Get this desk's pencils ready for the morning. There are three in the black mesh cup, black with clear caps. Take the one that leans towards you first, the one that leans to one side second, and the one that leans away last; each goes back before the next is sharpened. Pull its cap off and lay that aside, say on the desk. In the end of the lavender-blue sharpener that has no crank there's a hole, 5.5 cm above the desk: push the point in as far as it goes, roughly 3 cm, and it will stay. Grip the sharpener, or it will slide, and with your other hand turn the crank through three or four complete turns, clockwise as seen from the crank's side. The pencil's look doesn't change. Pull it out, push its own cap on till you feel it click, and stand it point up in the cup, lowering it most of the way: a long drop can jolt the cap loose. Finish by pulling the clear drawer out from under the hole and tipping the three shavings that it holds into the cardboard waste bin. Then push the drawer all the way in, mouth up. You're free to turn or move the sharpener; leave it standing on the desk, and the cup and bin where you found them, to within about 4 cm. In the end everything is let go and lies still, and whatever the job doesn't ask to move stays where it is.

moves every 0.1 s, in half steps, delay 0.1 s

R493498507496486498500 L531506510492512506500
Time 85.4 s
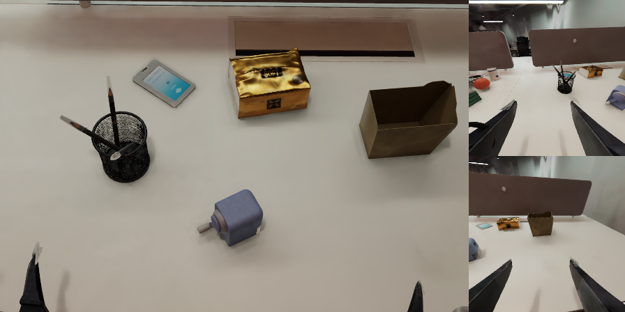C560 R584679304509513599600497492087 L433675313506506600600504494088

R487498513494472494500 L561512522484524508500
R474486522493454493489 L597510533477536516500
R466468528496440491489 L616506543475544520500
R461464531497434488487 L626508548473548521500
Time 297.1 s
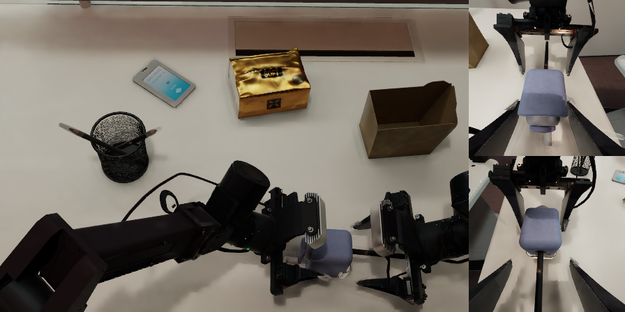C560 R559705325422563503505501600087 L544707325586551495497497400076

L512482499504504492500
R500500500499502498500 L484468501504504492500
R503500501498504494500 L458454502504504492500
R503502501498504494500 L466454504504504492500
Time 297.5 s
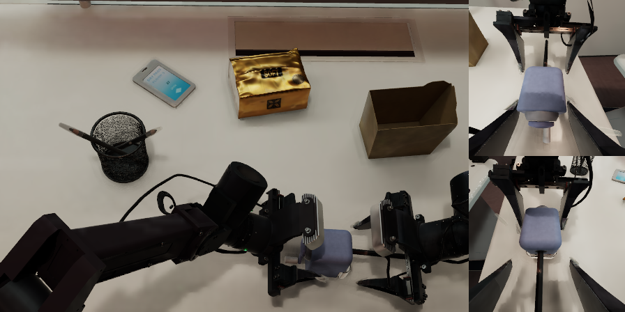C560 R559705325423563503505501600087 L542707325585552495497496400076

R503502501500506493500 L467454505506498491487
R503502501499506491500 L459464496504494492487
R502502503498506489500 L458470502506486491472
R502502503498506489500 L471476507508480490479
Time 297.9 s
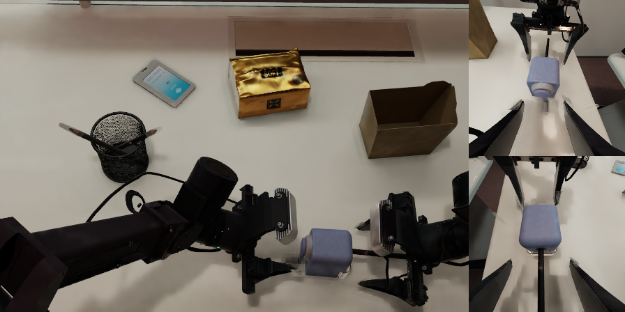C560 R560705325426567505509502600087 L532703325586552499502495400060

R488502501500506493500 L486490500509480492469
R475500502 L489498495507484493479
R460500505 L498504487507492493472
R458500506 L503506483509498492482
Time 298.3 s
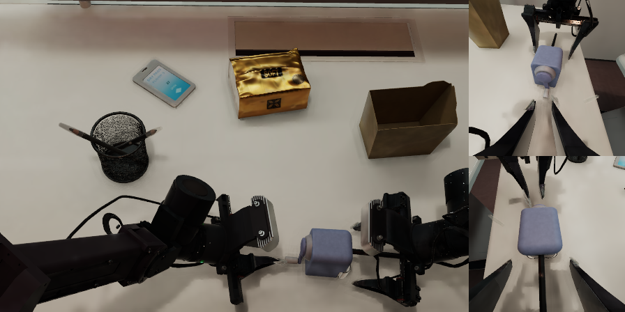C560 R557705325429570507512502599087 L526706323585552510514496401021

R465500505 L508502483509502492491
R472498505 L510490493508502490500
R476498504 L513484501506502491500
R479500505 L512482504506502494500
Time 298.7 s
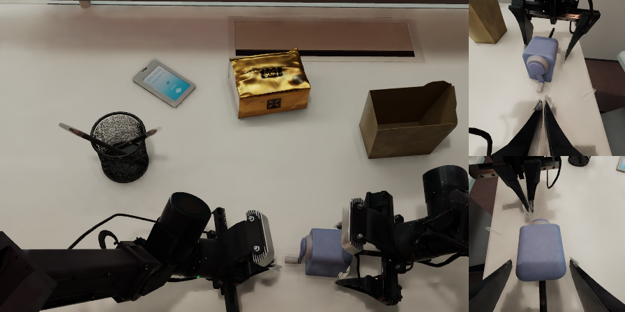C560 R551705325429571507512502599087 L525709320585551511515497401005

R482500505501502497500 L511484502506502494500
R483500504 L511484502506502494500
R482500505 L512484504506502494500
R488500503 L511484502506502494500
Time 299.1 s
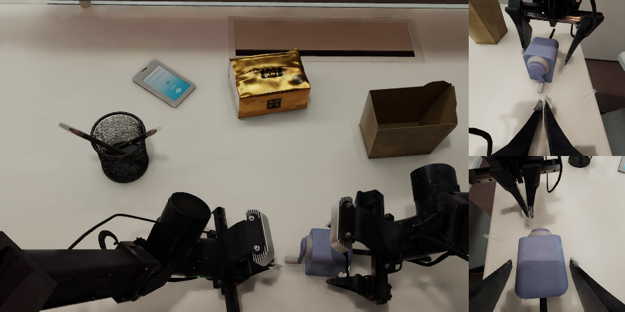C560 R547705325430571507513503599087 L525709321585551511515497401005

R495500503 L511484502506502494500
L511482502506504494500
R497498502 L511482502506504494500
R495496503 L511484502506504494500
R495496503501500502460 L511484502506504494500
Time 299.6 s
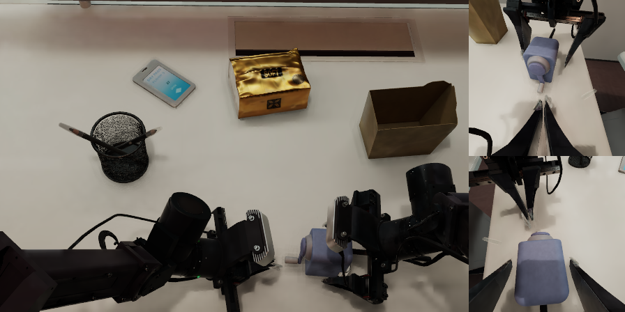C560 R546705325430572507513503599087 L525709321585551511515497401005

R495498503501498502460 L511482502506504494500
R498498504501498502471 L511482502506504494500
R497498502501498502489 L511484502506504494500
R497498502501500502489 L511484502506504494500
